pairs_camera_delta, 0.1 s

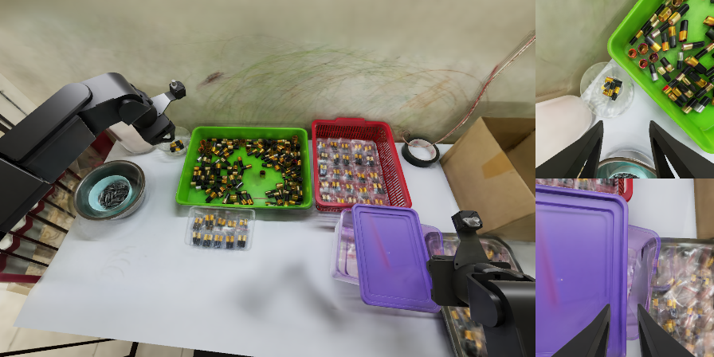R 313 162 435, 16 9 98, 99 -3 -16, 26. L -258 -117 599, 7 19 98, 65 74 -19, 44. Base. Camera 593, 0 -50 -86

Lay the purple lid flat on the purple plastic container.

R: position x=+15 y=-26 z=-9 rotation rx=+4.6 ry=-5.1 rz=-1.0 grip=+24 | L: grip=+1 | base forward=+0 left=+0 turn_left=+0.0
